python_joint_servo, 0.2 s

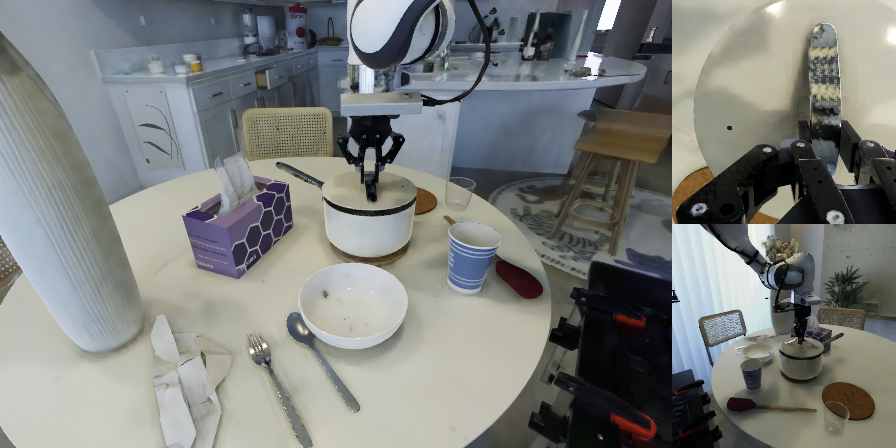R joints -2 23 -5 -108 2 130 47, 626 -81 165, -1 0 -100, 83 56 0, 22. Camera 300 504 435, 50 -71 -50, -82 -57 -2
arm.servo_j([-0.043, 0.402, -0.090, -1.881, 0.030, 2.273, 0.819])
arm.gripper.move(0.022)

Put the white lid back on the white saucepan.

arm.servo_j([-0.046, 0.405, -0.089, -1.876, 0.032, 2.271, 0.816])
arm.gripper.move(0.000)
